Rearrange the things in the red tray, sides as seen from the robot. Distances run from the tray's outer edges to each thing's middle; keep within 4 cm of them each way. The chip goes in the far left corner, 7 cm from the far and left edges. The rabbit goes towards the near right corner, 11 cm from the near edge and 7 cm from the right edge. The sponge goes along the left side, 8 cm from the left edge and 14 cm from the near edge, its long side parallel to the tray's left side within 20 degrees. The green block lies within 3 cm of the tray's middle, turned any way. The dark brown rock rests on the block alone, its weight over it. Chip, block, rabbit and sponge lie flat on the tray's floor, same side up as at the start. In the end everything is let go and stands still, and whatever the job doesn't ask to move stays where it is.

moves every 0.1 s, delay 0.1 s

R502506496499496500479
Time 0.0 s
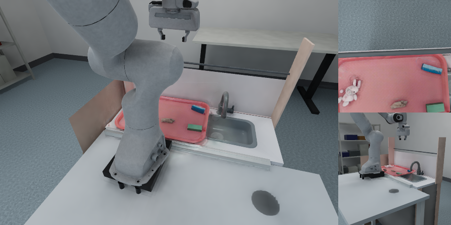C537 R504552443500600502594501466079e467469332

R505512492497492501479
R509522484495485502494
R513531478493480503509
R516537474492477503500
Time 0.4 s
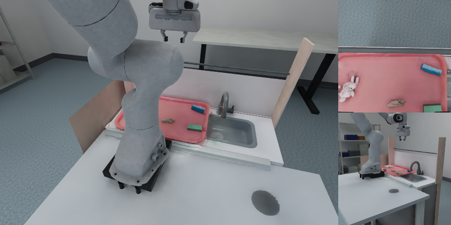C537 R505554441499600500597501474057e468469332

R516540474491476504500
R515541476491475504500
R514541478491475504500
R514541479491475504500
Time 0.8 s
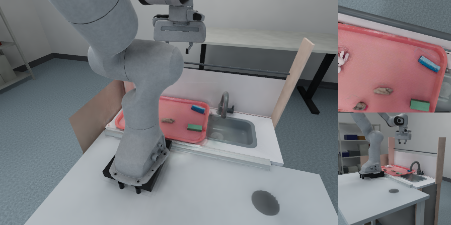C537 R510563433497600492600503497057e470469333

R514541479491475504500
R514541478491475505500
R514542478491475505500
R515542478491475506500
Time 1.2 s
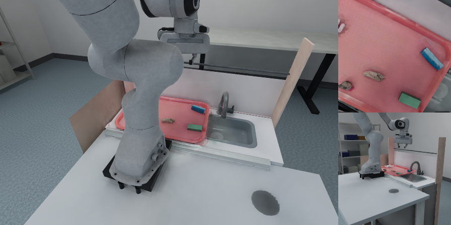C537 R514573426496599484598507521057e473467337

R515542477491475506500
R514540478492476506500
R513536480492479505500
R511531483493482504500
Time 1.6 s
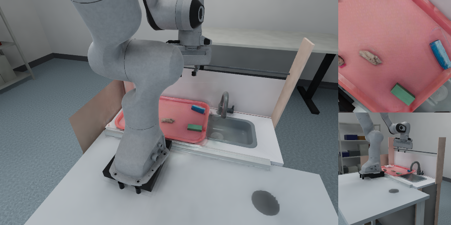C537 R518583420496597476589514543057e477465343

R508523488495487503500
R507520490496489503500
R507518490496491502500
R507517490496491502500
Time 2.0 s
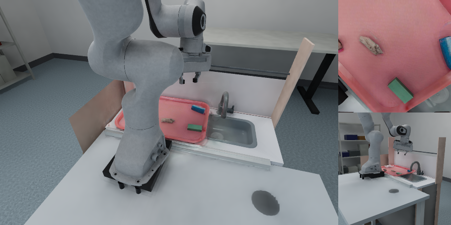C537 R520588417497596471583519553057e479463349

R506517490496492502500
R506517490497492502500
R506517490497493502500
R506517490497493502500
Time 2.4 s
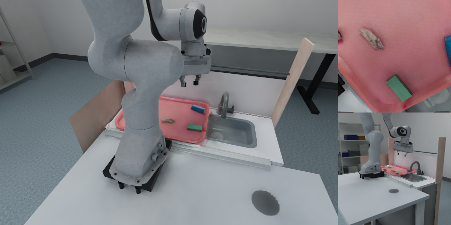C537 R521590415498595469579521558057e480463351

R505515490497494502500
R504513492497495502500
R504510493498497502500
R504509494498497501500
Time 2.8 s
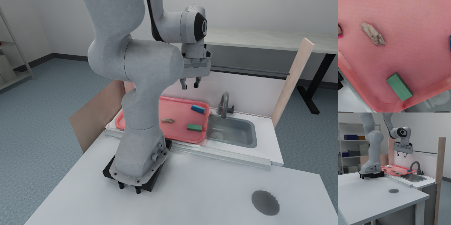C537 R522592414498595467576523561057e481463353

R504508495
R504508495
R503507496
R502506497
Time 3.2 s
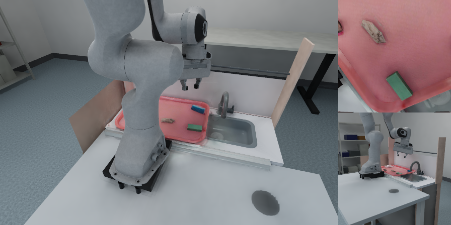C537 R522593413498594467575524562057e482463354

R501503498
hold
hold
R500498501
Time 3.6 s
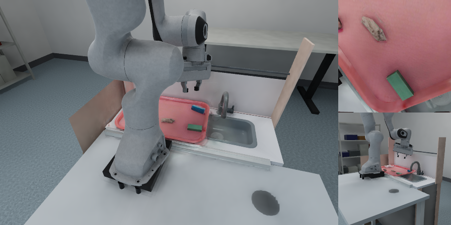C537 R523595412498594465574525562057e483463356

R500498501
R500498501
R500498501
R500498501
R500498501
R500498501
R500498501
R500498501
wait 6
R500505497501497497500
R501511494501494495500
R501522490501489491500
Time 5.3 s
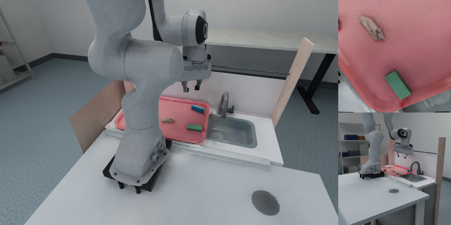C537 R524595413500594466573523564057e482463356

R499531486501486488500
R497538485500484487500
R496543485499484487500
R497545487498484488500
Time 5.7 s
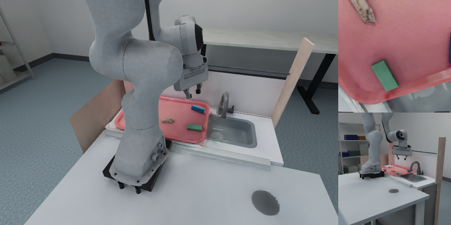C537 R526600410519594470564511576057e482462358

R497546488497484489500
R497545488496484490500
R497544487496484490500
R498542488496484489500
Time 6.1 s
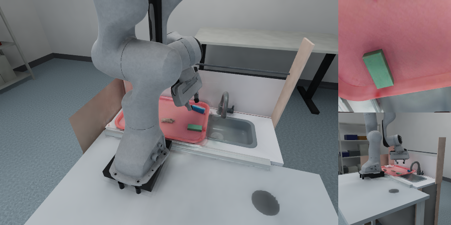C537 R526610405540588475548503588057e487463370

R499541488497484489500
R501540488496486489500
R501538489496488490500
R500534492496490492500
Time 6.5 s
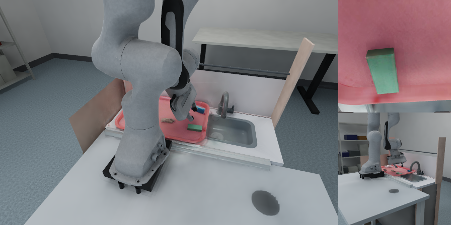C537 R526618400555582482532499595057e493466384

R499530495497492494500
R499527497498495496500
R500524498499497498500
R500523499
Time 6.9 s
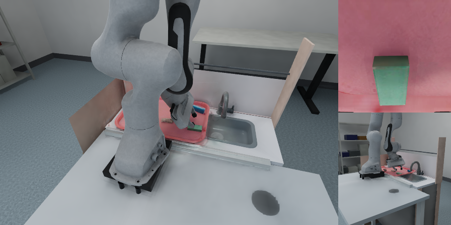C537 R527624398561578485524500597057e497471394

R500521499499500499500
R500520499
R500520499
R499519499
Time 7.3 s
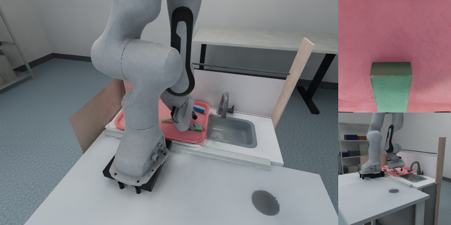C537 R528627398562577485523500597057e499473399

R498518499e503518530
R498516499e502516527
R497514499
R498512498
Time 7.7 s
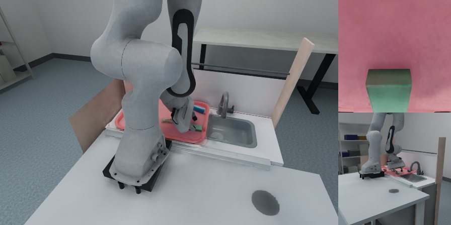C537 R528628399562577486523500597057e500475402

R499511497
R500511496
R499510496
R498509497
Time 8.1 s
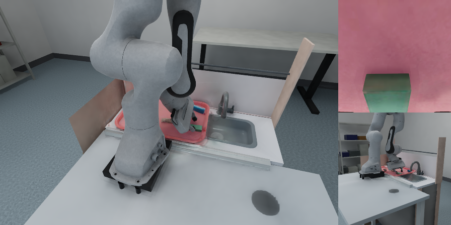C537 R528629399563577486523499597057e500476404

R498506498
R499503499
hold
R500498500
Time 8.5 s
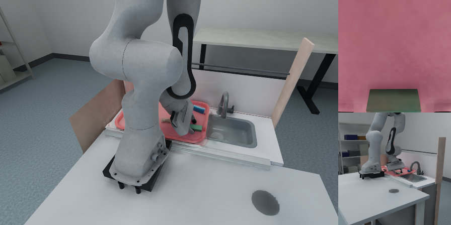C537 R527632398562577484523501597057e500478408

R500497500
R500497501
R500497501
R500497501
R500497501
R500497501
R500497501
R500497501
R500497500
R499497500
R499498499
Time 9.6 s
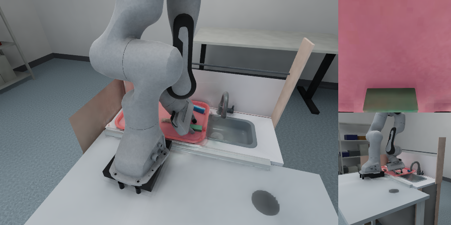C537 R528632398562577485523500597057e500478407

R499498498
R499499497
R499499497
R499499497
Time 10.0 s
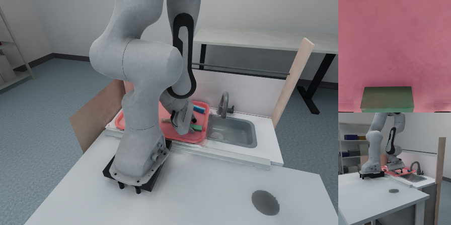C537 R528632399562577485524500597057e500478407

R500499498
hold
hold
hold
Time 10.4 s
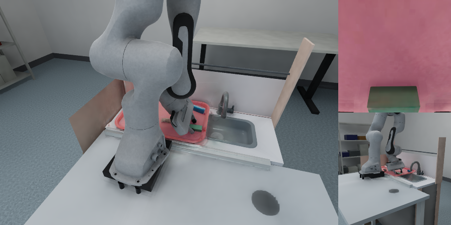C537 R527631398562577485524500597057e500478407

hold
hold
R499497500
R498494501
R496487502
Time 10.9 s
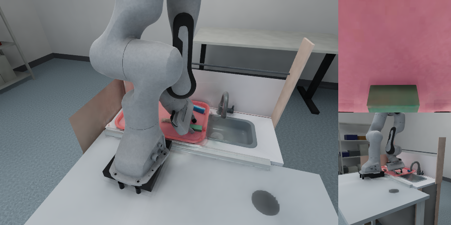C537 R527631398562577485523500597057e500477406

R495480502
R500468510
R506458518
R506465517
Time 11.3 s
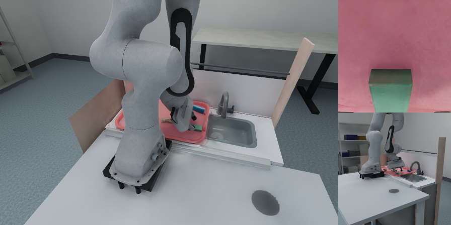C537 R528626399562577485522501597057e497473400

R502475512
R497488503
R495497498
R496502497
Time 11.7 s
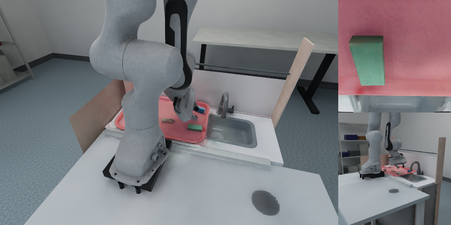C537 R530618403563576487521499598057e493467388

R497503498
R498502500
R499502501
R499502501
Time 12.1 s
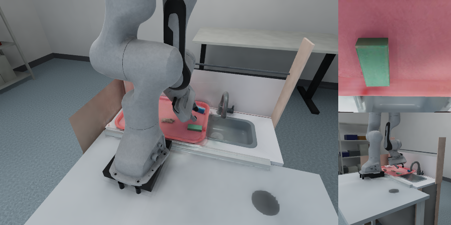C537 R529618402562577485524500597057e493467387

R499502502
R499502502
R499502502
R500502501
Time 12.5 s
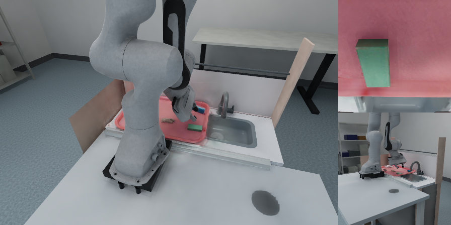C537 R529618403562577485524500597057e493467388

R501502500
R501502500
R501502500
R501502500
R502502500
